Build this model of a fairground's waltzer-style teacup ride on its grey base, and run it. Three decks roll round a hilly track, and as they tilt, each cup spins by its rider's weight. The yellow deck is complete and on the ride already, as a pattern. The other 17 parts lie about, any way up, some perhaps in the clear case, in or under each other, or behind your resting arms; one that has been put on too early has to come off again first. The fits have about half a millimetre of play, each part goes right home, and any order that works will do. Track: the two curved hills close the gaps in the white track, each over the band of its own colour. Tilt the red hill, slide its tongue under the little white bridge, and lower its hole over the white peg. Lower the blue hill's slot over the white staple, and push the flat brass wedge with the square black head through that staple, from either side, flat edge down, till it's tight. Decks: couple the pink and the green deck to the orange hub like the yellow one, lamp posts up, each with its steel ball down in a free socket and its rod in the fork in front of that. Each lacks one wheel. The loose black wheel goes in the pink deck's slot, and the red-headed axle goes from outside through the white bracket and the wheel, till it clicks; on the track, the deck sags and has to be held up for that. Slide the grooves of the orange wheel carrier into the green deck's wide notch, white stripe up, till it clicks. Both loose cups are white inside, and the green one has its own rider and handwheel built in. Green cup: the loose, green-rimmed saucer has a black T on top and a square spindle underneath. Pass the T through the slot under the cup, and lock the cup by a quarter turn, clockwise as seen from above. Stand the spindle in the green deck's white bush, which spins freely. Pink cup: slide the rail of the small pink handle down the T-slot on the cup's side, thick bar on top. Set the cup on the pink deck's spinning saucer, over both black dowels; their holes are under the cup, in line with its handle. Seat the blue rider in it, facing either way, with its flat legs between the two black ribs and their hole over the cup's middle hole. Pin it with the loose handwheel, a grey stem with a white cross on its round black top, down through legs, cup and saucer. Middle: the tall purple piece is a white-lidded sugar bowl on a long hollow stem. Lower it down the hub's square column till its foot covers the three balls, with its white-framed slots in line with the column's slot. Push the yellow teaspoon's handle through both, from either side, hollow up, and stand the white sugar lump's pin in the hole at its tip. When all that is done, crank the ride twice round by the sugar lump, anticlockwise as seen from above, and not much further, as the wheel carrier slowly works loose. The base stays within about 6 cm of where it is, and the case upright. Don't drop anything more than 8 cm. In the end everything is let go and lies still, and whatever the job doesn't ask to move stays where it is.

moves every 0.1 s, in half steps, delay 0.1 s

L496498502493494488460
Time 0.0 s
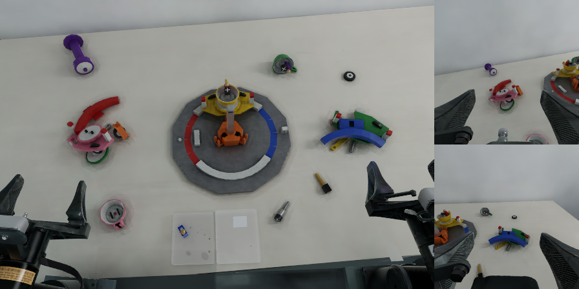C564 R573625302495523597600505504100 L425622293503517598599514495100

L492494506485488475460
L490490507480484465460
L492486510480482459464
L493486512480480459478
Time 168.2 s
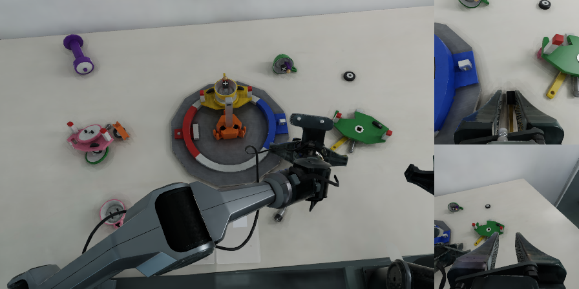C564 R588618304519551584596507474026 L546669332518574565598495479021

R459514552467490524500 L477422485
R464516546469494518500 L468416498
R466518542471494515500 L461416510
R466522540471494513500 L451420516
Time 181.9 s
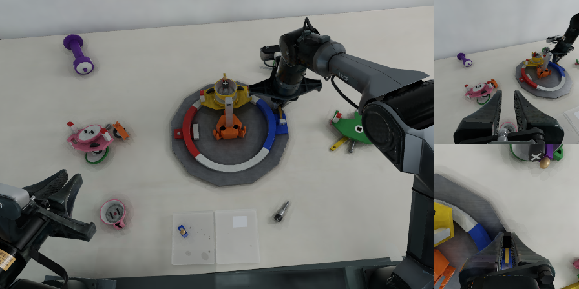C564 R531667360497599509600503507012 L438613292523540588596502473021

R498494496
R498494496
R498494498
R498494500
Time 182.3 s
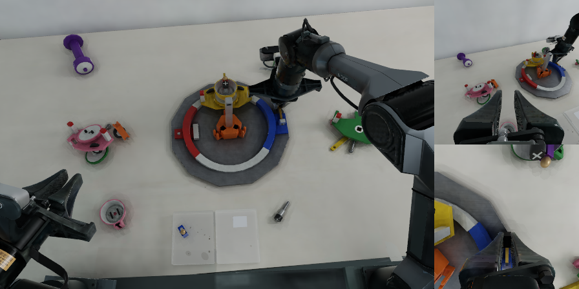C564 R531666359498599510600502508012 L438613292523540588596502473021

R500494500
R500494500
R500494500
R500496502
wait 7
R500498500498500500490
R500500496
R502502494
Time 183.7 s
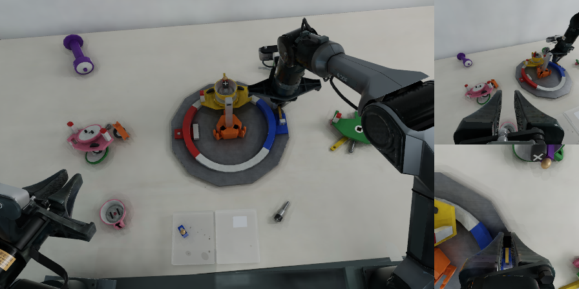C564 R530666359498599510600502508012 L438613292523540588596502473021

R502504492
R502504490
R503504488
R503506486
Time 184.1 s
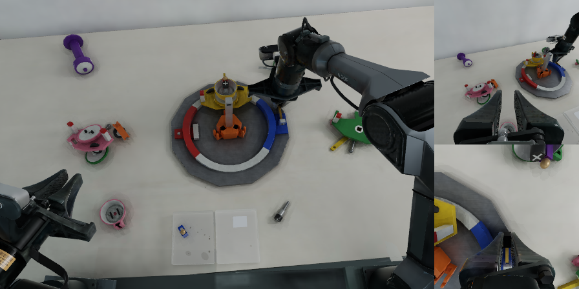C564 R530665359498599510600501508012 L438613292523540588596502473021

R503506486
R501506488
R500506490
R500508490
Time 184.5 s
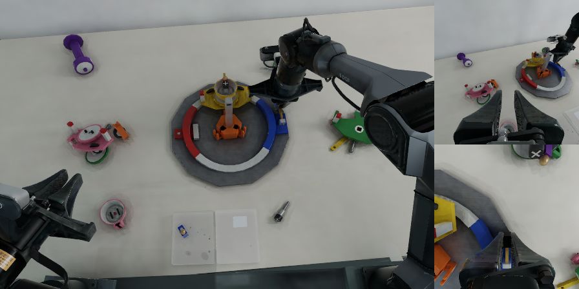C564 R531665358498599510600501508012 L438613292523540588596502473021

R500508490
R500508490
R500508492
R500508492
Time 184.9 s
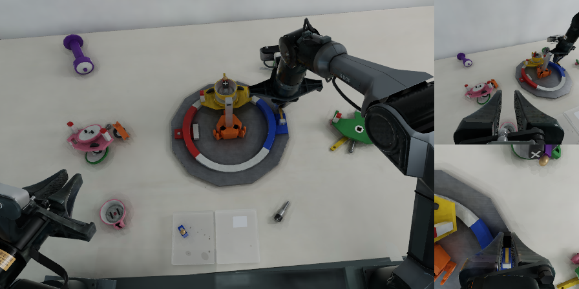C564 R531665358498599510600502508012 L438613292523540588596502473021

R498508494
R498506494
R500506494
R500504494
R500504496
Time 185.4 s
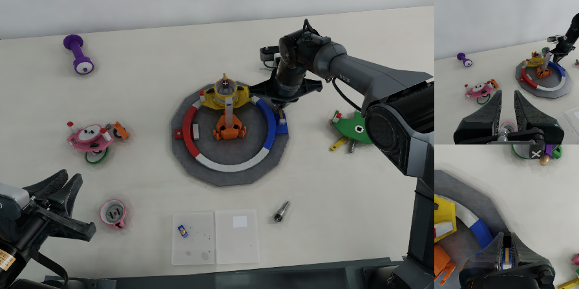C564 R531665358497599511600502508012 L438613292523540588596502473021

R500504496
R500504496
R500504496
R500502496
R500502496
R500502496
R500502496
R500502496
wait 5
R502500504
R502498510498500502490
R501500512
R501502514498500500490
R501502516
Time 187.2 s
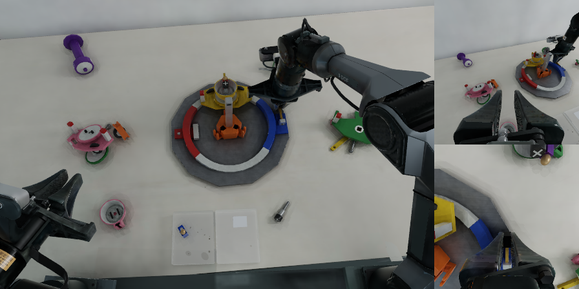C564 R531666358498600509600501508012 L438613292523540588596502473021

R501498516
R497494522506500504490
R497494522508500504490
R497494522508500504490
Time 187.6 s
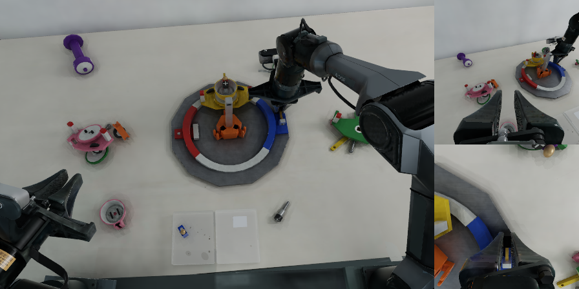C564 R531667357500600505600500508012 L438613292523540588596502473021

R497494520508500504490
R497494520508500504490
R497494518508500504490
R497494516508500504490
R497494516508500504490
R497494514508500504490
R497494512508500504490
R497494512510500504490
R497494514510500504490
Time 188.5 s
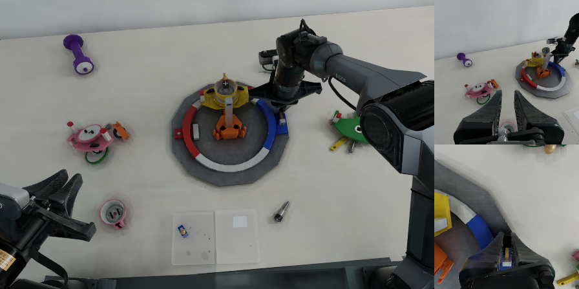C564 R531667356500600505600500508012 L438613292523540588596502473021

R497494516510502504490
R497494518510500504490
R497496520508500504490
R497496520508500504490
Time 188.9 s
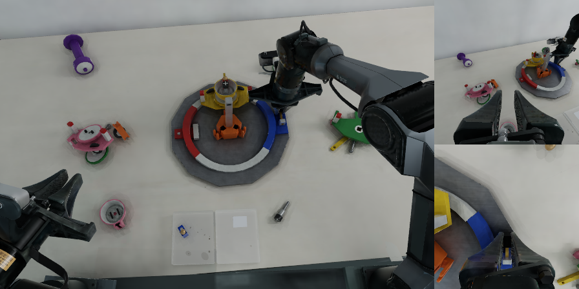C564 R531667355500600505600500508012 L438613292523540588596502473021

R497494520508500504490
R497494518508502504490
R499496516508502504490
R499496516506500504490
R497496514506500502490
R497496512
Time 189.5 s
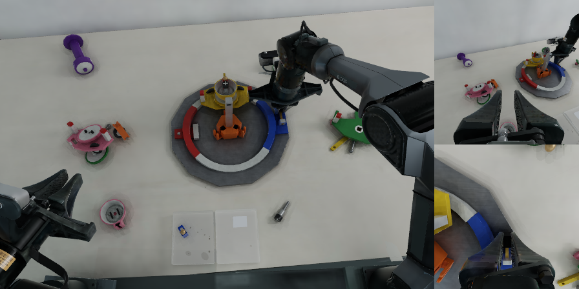C564 R531667356499600506600500508012 L438613292523540588596502473021

R498496508
R498496504
R498498502
hold
R500496502
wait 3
R500498496
R502496490
R503498484
R503498478
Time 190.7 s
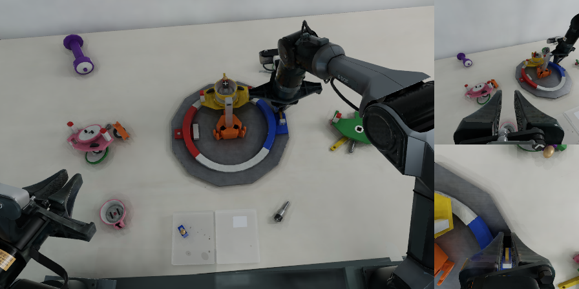C564 R531667357498600508600501508012 L438613292523540588596502473021

R503498474
R503500472
R503500478
R503500478
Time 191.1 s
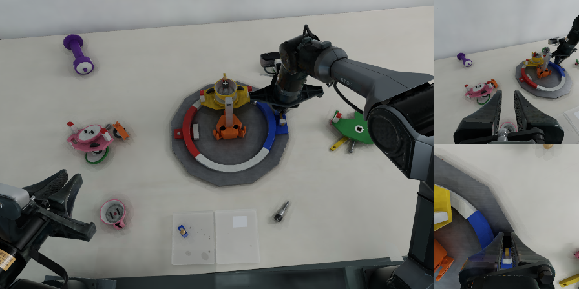C564 R531666355498600509600502508012 L438613292523540588596502473021

R503500478
R503500480
R503500482
R503500486
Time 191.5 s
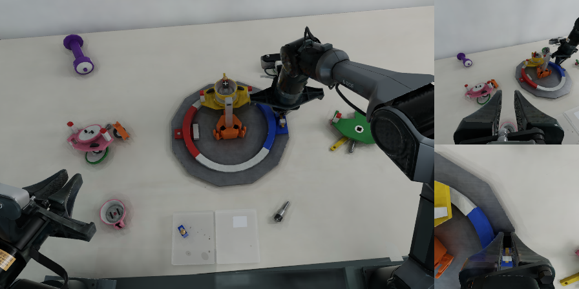C564 R531666354497600509600502508012 L438613292523540588596502473021

R504498490496502498490
R504498490
R504498490
R504498490
R504498490
R502498492
R502498492
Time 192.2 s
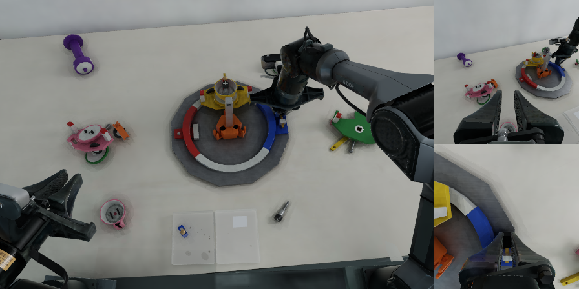C564 R531666354497600509600502507012 L438613292523540588596502473021

R502498494
R502500494
R502500494
R502498494
R502498494
R502500494
R502500494
R502500496
R502500496
R500500496
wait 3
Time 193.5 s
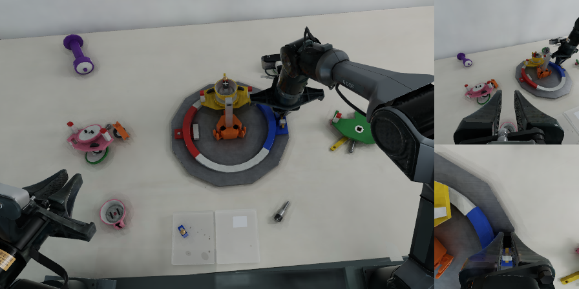C564 R531666353498600509600502506012 L438613292523540588596502473021

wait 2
R498498504
R498498506
R498498506
R498498508
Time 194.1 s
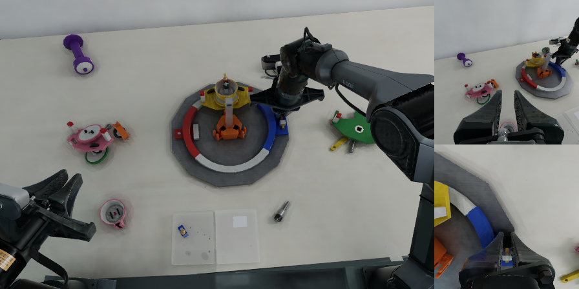C564 R531666353498600508600501506012 L438613292523540588596502473021

R498498508
R498498508
R498498508
R498498508
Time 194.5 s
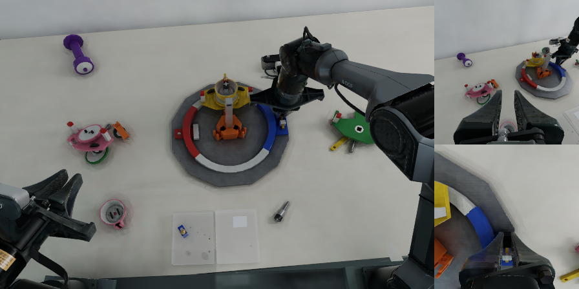C564 R531666353499600507600501506012 L438613292523540588596502473021

R498498508
R498498508
R498498506
R498498506
R498498506
R498498506
R498498506
R498498506
R498498506
R498498506
R498498504
R498498504
R498500498
R498498494500500502490
R498500492
R500500490
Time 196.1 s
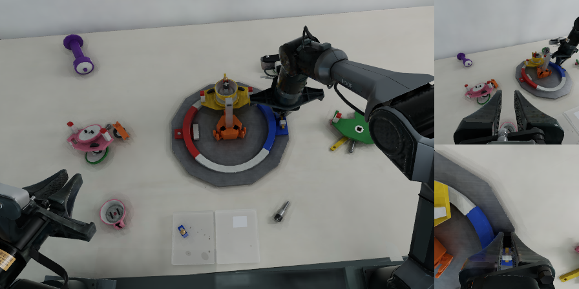C564 R531666353499600507600501507012 L438613292523540588596502473021

R501502486502500502490
R503502484
R503502484
R503502484
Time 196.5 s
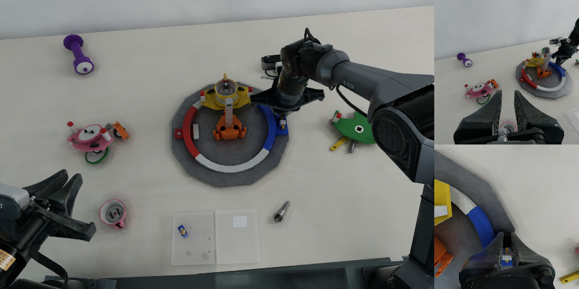C564 R531666353498600509600502507012 L438613292523540588596502473021

R502502490
R504502494
R504502492
R502502494
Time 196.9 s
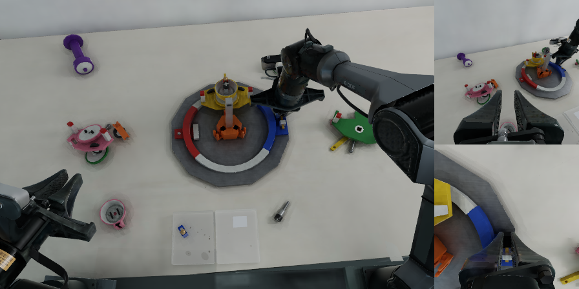C564 R531666353497600510600502508012 L438613292523540588596502473021

R502502492
R502502492
R502502492
R502502492
R500502494
R500502494
R502502494
R502502494
R502502494
R500500494
R500500496
R502502496
R502500496
R502500496
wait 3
R500500498500502498514
R500500498500502498507
hold
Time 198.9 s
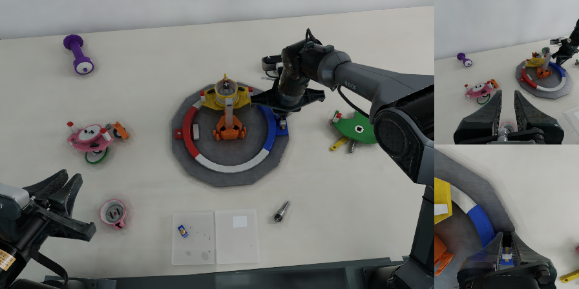C564 R532666352497600509600502507017 L438613292523540588596502473021

R498506506
R498508506
R498508506
R498508504
R498496506502498502500 L497500514488498505500
R496484506502496504500 L495502526473498513500
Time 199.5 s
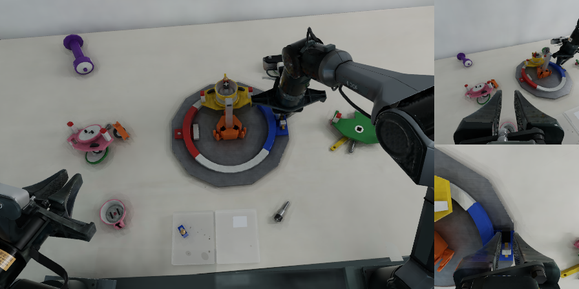C564 R532665351498600508600502506019 L438613292523541588596502473021

R500464502 L494504538463498516500
R502446500 L492508542459500516500
R506422494510498506500 L494512542461502512500
R515410489516496509500 L496516540464504508500
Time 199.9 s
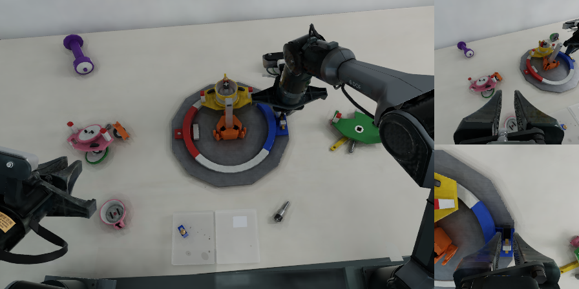C564 R532661351497600509600502508019 L437613298517559579597505475021

R517416487518496509500 L498516534470504506500
R523422481518496509500 L496518534472504505500
R525424477520496509500 L494520536472504503500
R525424477521496511500 L494520538472504503500
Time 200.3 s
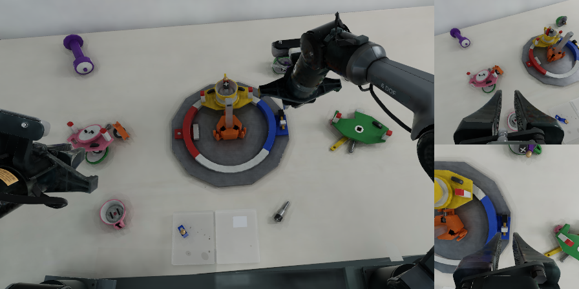C564 R534648348493598517599505510019 L436616305516572567596504473021

R525422473525496511500 L494524540470506501500
R528422469525496511500 L492528542470506499500
R528426467525496511500 L492530540470506497500
R528430463528496509500 L490536540470508495500
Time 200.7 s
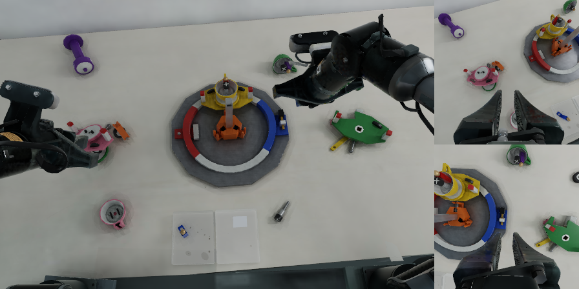C564 R539636342488595529599509514019 L434620312517583554596499471021

R530434459530494509500 L488538539470508493500
R530436457528494509500 L488538539470508493500
R532440454530494509500 L488544539470508491500
R535444450532496510500 L486550539471508489500
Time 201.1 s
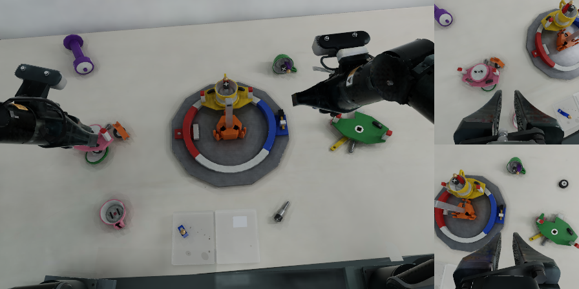C564 R544625334482589541598511518019 L432626320521590539594491468021

R533450450532496508500 L486550535473508487500
R533456448534496508500 L482554535475510483500
R533460444536496508500 L480560535475510481500
R530468451532496506500 L485554529477510483500
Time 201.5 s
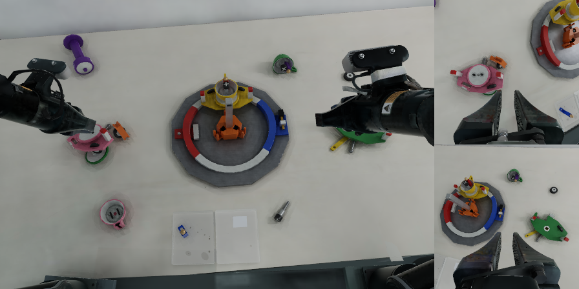C564 R549618324478581555597512522019 L428635327529593524592480467021

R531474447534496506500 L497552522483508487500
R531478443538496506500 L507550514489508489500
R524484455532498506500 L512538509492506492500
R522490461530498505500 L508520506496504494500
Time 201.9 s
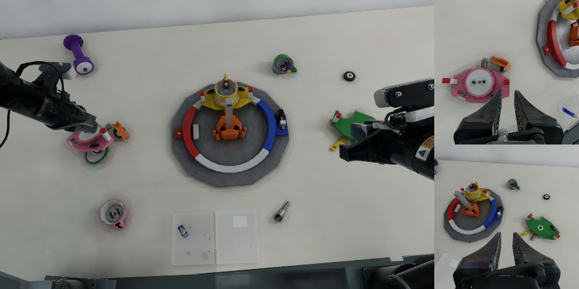C564 R555615314474569568596510526019 L426644331536592514589470467021

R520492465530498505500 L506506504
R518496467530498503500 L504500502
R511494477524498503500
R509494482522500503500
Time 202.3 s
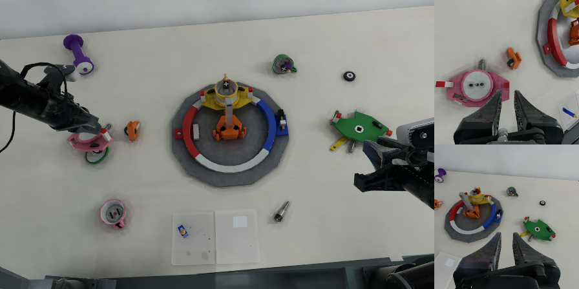C564 R558615307472558577595508529019 L427646331537592513589469466021

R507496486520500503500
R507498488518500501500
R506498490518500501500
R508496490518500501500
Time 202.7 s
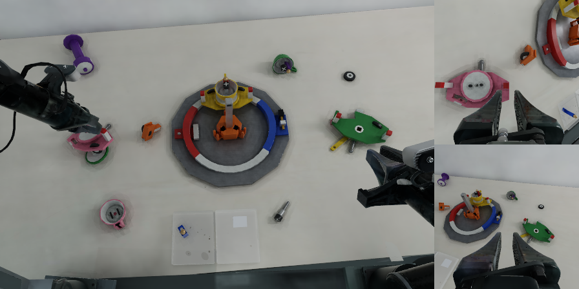C564 R559616304471551581595506530019 L427646331538592513588468466021

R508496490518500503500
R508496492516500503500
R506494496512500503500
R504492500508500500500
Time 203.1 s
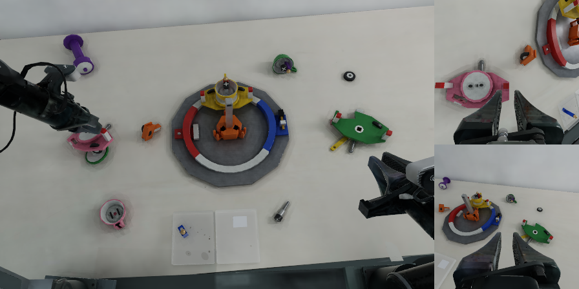C564 R560618301471546584595505530019 L427646331538592513588468466021

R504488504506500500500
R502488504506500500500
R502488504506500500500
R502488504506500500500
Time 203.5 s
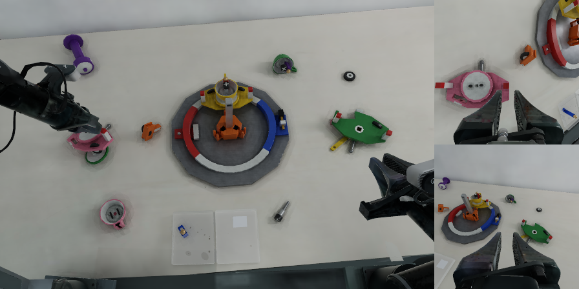C564 R560618301471545585595504530019 L427646331538592513588468466021

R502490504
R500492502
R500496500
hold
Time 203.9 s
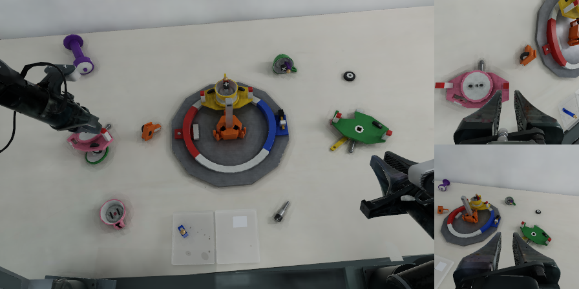C564 R561617302471543586595504530019 L427646331538592513588468466021

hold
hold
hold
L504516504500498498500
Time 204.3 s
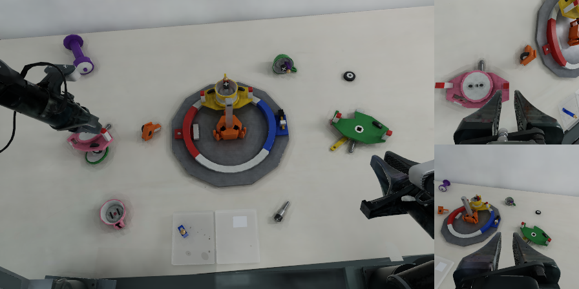C564 R561616302471543586595504530019 L427646331538592513588468466021

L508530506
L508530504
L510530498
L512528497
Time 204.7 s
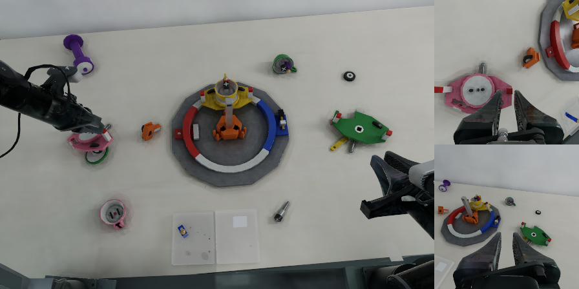C564 R561616302471543586595504530019 L427649333538591515589468467021

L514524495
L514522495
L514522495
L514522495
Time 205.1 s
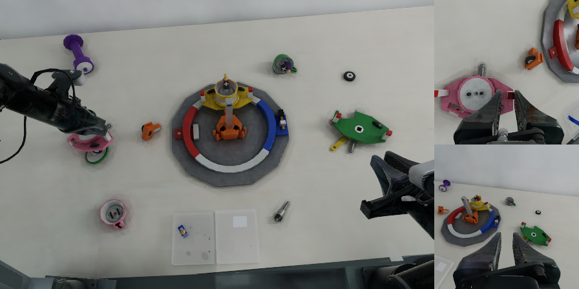C564 R561616302471543586595504530019 L428652333538591515589468467021

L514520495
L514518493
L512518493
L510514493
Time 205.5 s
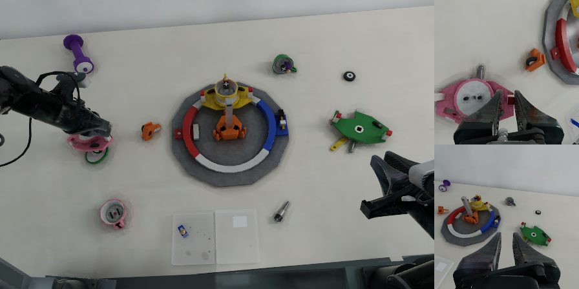C564 R561616302471543586595504530019 L429654334538591515589468467021

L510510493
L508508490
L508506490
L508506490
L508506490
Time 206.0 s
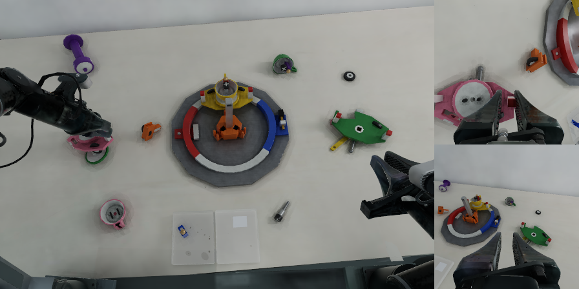C564 R561616302471543586595504530019 L429655334539591515589468467021

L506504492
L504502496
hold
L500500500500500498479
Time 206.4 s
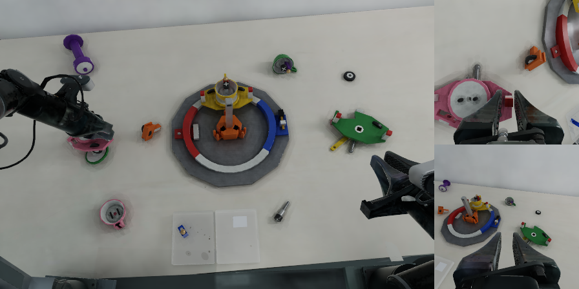C564 R561616302471543586595504530019 L430656333539591513588467467021

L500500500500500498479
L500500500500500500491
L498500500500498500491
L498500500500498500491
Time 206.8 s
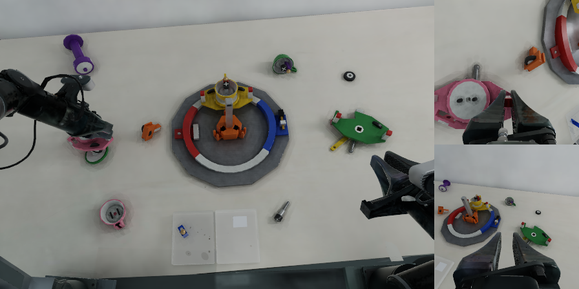C564 R561616302471543586595504530019 L431656333539591514588467467010

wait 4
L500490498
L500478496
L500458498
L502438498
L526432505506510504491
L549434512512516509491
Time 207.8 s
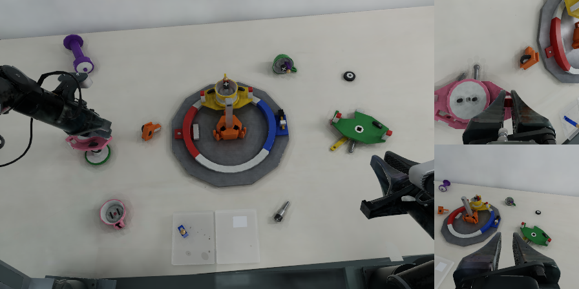C564 R561616302471543586595504530019 L431651332540591513588466468010

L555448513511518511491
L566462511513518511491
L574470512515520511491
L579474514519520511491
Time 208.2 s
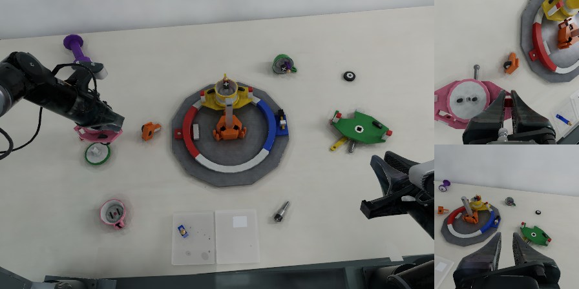C564 R561616302471543586595504530019 L441646333537592513586471459010

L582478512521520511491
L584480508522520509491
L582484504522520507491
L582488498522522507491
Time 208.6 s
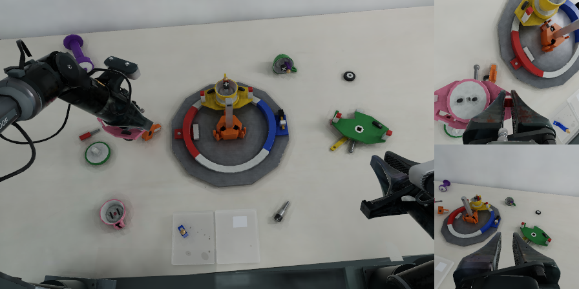C564 R561616302471543586595504530019 L455645333535592516582479447010

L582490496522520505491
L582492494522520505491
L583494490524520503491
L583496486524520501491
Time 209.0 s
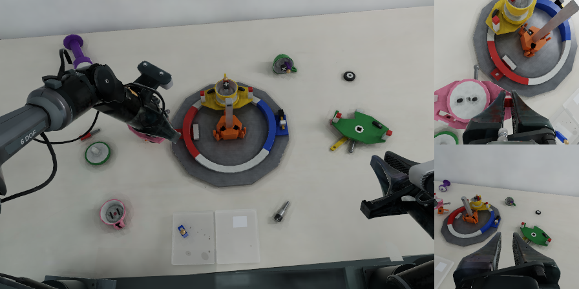C564 R561616302471543586595504530019 L469646330534592520576486436010

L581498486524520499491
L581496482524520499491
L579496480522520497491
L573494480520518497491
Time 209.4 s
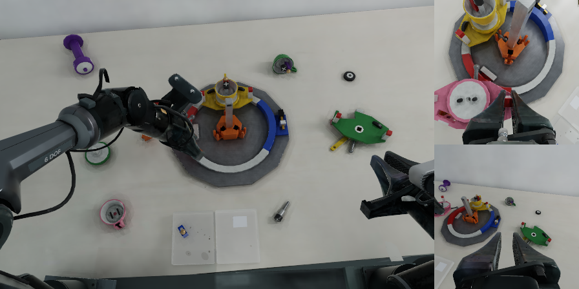C564 R561616302471543586595504530019 L482649326536590524567493426010

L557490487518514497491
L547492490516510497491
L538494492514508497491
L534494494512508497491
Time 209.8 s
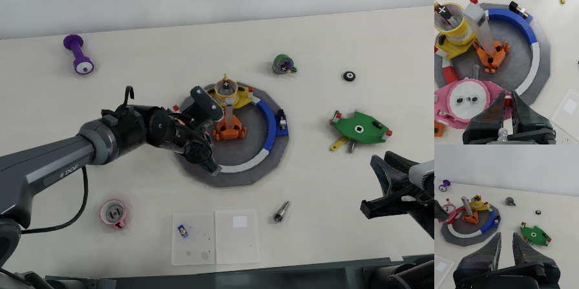C564 R561616302471543586595504530019 L490650321538588527561498421010

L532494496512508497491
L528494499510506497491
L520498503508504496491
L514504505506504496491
